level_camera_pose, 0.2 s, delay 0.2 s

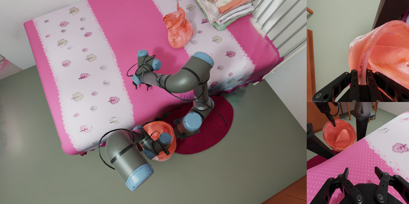R -93 1252 491, -8 80 -59, -99 1 13, 88. L 80 1351 26, -1 98 -19, -47 17 87, 20. Camera 1296, 0 96 29, 100 0 0
R477813373492580441401501513088 L520838256499598481453517587020

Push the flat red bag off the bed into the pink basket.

R475799378492580441401501513087 L526851238491600499452497588000
